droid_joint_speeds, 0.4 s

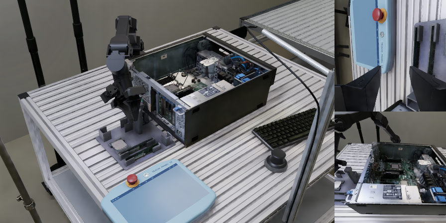R joints -16 140 132 -40 -16 63, 618 -127 148, 70 8 -71, -68 -26 -69, 33. Camera 1538 -273 873, -77 22 -60, 27 96 0

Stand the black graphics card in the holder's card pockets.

[0.17, -0.39, -0.07, -0.38, 0.25, -0.27, 0.60]
